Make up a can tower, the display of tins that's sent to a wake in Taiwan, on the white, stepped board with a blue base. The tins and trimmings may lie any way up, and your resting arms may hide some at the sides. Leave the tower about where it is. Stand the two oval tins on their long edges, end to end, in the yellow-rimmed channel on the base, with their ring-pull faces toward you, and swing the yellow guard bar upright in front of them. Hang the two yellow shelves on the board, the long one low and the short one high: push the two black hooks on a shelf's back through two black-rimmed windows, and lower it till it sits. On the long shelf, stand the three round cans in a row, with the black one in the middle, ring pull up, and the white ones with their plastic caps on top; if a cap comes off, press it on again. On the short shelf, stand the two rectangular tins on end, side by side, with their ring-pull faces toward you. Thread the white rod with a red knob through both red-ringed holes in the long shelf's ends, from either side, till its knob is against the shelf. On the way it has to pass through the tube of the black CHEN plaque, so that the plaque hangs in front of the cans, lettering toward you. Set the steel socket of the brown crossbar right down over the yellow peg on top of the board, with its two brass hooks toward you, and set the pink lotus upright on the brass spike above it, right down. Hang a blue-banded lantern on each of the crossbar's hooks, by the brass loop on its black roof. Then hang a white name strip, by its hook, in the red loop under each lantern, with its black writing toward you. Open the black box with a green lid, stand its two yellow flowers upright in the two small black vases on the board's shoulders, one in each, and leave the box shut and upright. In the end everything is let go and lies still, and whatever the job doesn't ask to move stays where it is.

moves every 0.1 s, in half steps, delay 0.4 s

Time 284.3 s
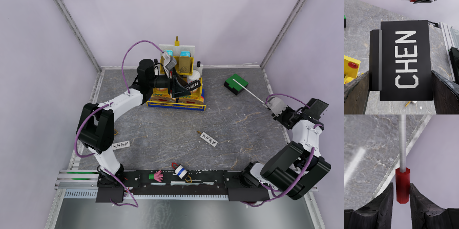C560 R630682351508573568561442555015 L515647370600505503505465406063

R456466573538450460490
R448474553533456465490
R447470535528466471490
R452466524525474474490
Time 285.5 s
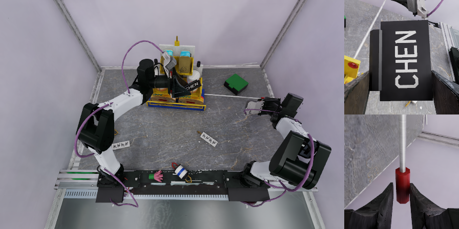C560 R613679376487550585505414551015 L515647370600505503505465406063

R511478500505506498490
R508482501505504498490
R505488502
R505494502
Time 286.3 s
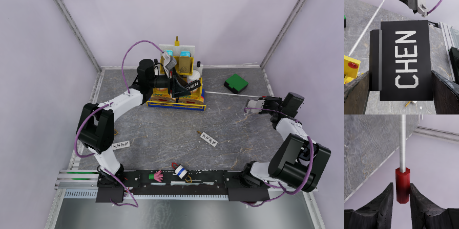C560 R614676376490549587506413549015 L515647370600505503505465406063

hold
R486500498498492504490
R471498496499484508490
R474496495499486506490
R479494497500490504490
R487492499501492503490
R490494498501494503490
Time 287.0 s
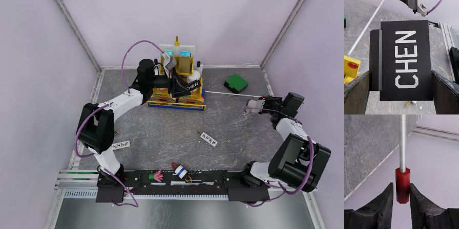C560 R614676376490548587506413549015 L515647370600505503505465406063

R490496498499494502490
R490496498499494502490
R492496499
R492496499499494502490
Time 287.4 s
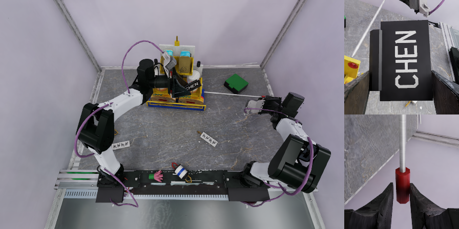C560 R612675376487548587506413549015 L515647370600505503505465406063

R492496499
R496494500
R497494501
R501494503
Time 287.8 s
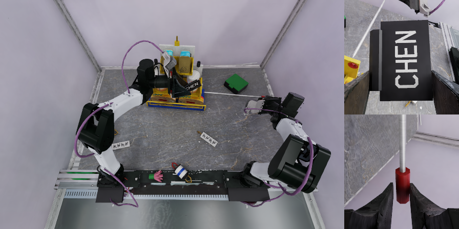C560 R612676376486548587506413549015 L515647370600505503505465406063

R503494503
R503494503
R501496503
hold
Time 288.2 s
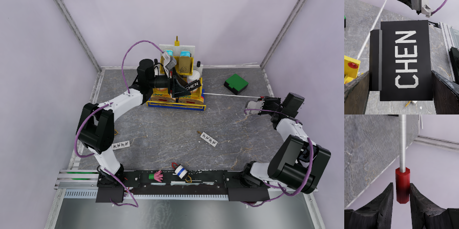C560 R611676375484548586506414550015 L515647370600505503505465406063

hold
hold
L498516499515500505490
L497530497532498508490
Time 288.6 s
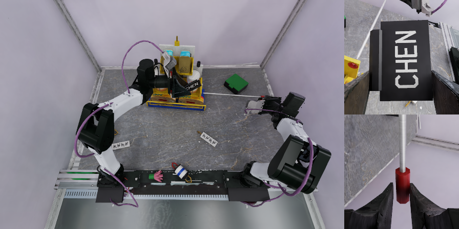C560 R611675375484548586505413549015 L515647370600505503505465406063

L495544496548498511490
L493554497560496514490
L493554501573496513490
L491554505584494514490
L491554505588494513490
L490552507593494513490
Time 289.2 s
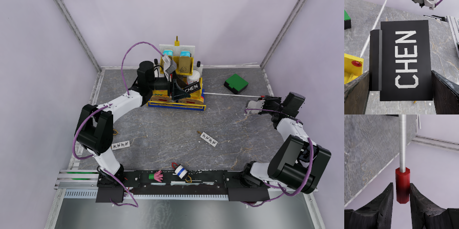C560 R611675375484548586505413549015 L514650368600506504505478403063

L492550507593494513490
L490548508593494513490
L490546507593494513490
L490542507593494513490
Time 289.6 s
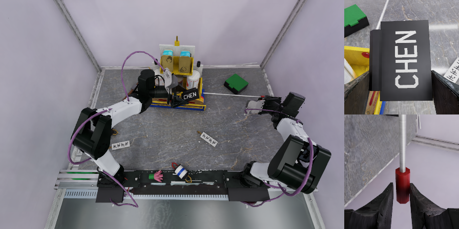C560 R611675375484548586505413549015 L513658366599512507506511401063

L490546507585494512490
L491548505578496511490
L493544506566496510490
L493544506557496510490
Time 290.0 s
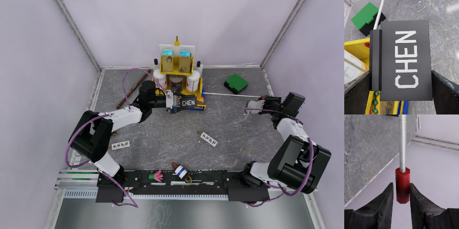C560 R611675375484548586505413549015 L511668363598516512503547412063

L497546503538498508490
L496550500521498507490
L497538503511498505490
L500528504505498504490
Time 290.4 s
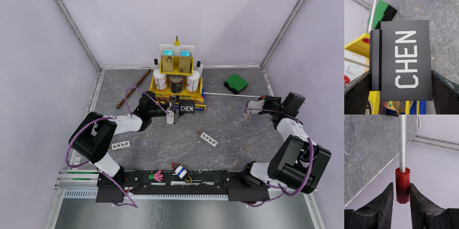C560 R611675375484548586505413549015 L510674361597516517500573432063

L502522505
L502524505
L499524506
L499524506
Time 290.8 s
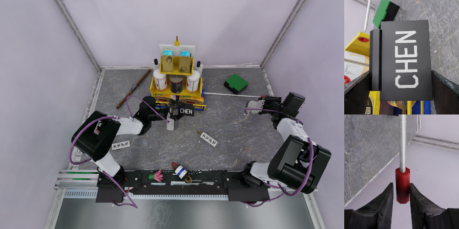C560 R611675375484548586506413549015 L509678360597517519498580440063

L500522504
L498516504
L499506502
hold
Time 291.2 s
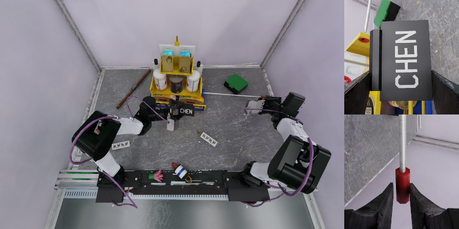C560 R611675375484548586506413549015 L509678360597517519497581441063

hold
hold
hold
R496502500500504500490
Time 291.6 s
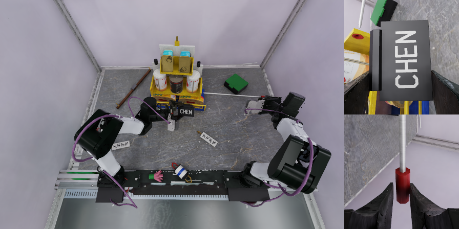C560 R611675375484548586506413549015 L509680361596518520497581441063

R491502500502508501490
R484502502502506501490
R475504502
R470510499497498501490
R467512500497496501490
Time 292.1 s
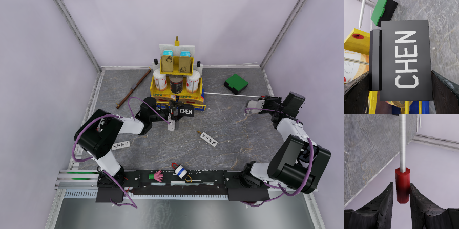C560 R612675376485548587506413549015 L509680361596518520497581441063

R473514497
R476516496497494503490
R476518496497494503490
R475518497496492505490
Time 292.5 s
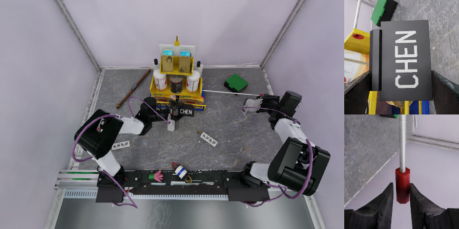C560 R609673377487546588506412547015 L509680361596518520497581441063

R475518497496492505490
R476518496496492505490
R476518496496492505490
R477516498497492503490
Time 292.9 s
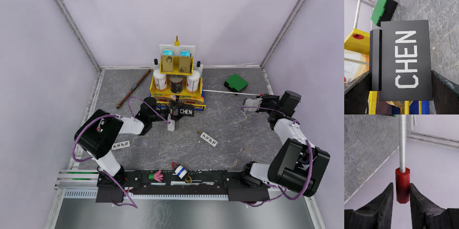C560 R609673377488546588506412547015 L509680361596518520497581441063

R477512498497492501490
R478508501497490501490
R478506499497490501490
R478506499497490501490
R478506499497490501490
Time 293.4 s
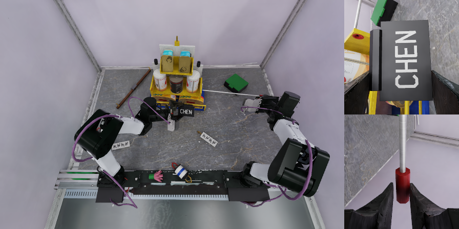C560 R609674376489547588507412548015 L509680361596518520497581441063

R478506499497490501490
R478506499497490501490
R478506499497490501490
R478506499497490501490
R478508499497488503490
R478508499497488503490
R488504503497484501490
R497502507497480501490
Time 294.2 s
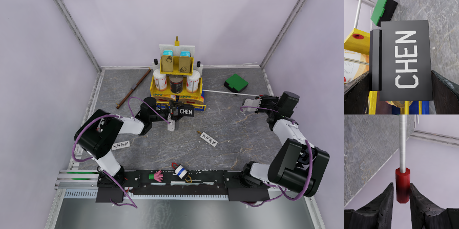C560 R609674376490547588507412548015 L509680361596518520497581441063

R507504508497484501490
R519506506498490504490
R518502504499494502490
R516496503
R523492504
R530490502
R531490503501506498490
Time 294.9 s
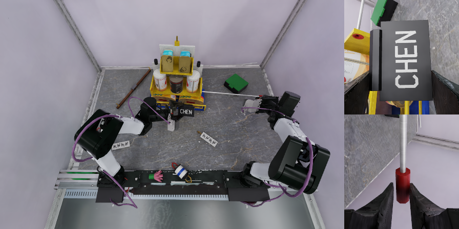C560 R609676377485548586506413549015 L509680361596518520497581441063

R531490503501506498490
R529490504501506498490
R527492503502506496490
R522492501502506496490
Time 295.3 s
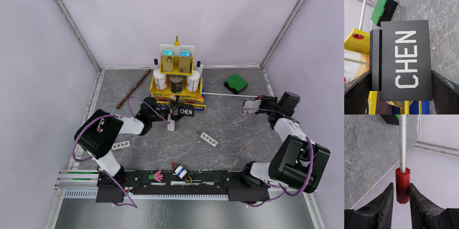C560 R607676377482548586505413549015 L509680361596518520497581441063

R519492502501506498490
R514494502501506498490
R510494502
R506500501
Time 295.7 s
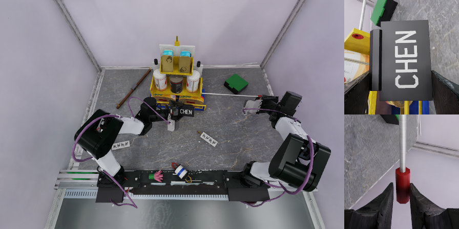C560 R609676377481548586505413550015 L509681361596518520497581441063

R505502498
R504502500
R504500500
hold
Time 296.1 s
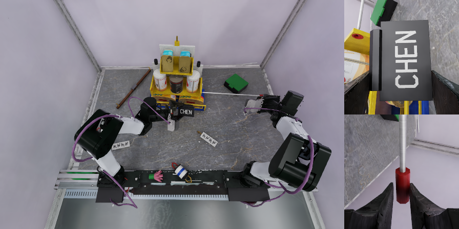C560 R610675377482548586505413549015 L509681361596518520497581441063

hold
hold
hold
hold
hold
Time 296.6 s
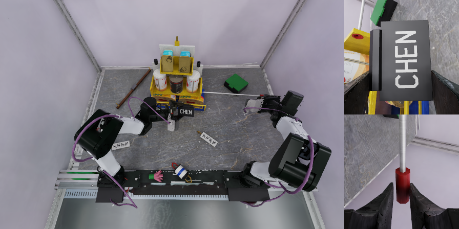C560 R611675377484548586505413549015 L509681361596518520497581441063

R490500502
R485500504502496501490
R482500505502494501490
R478500505500492500490
R475502506500492500490
R473502506500492500490
